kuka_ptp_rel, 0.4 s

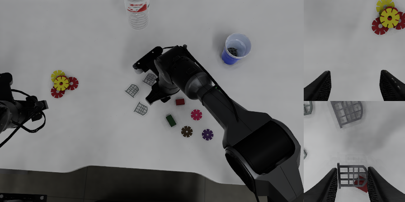R joints 32 127 -91 -1 59 -7, 344 -50 49, 2 1 -100, 70 -72 0, 33. L joints -13 74 -40 12 49 -40, 240 295 143, 23 10 -97, 36 -93 -1, 57. Camera 104 -22 874, 24 2 -97, 7 -100 0

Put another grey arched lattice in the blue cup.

R: PTP_REL {A1 -14.21, A2 -3.06, A3 -4.56, A4 0.11, A5 2.42, A6 2.64}
R: GRIP(19.8)
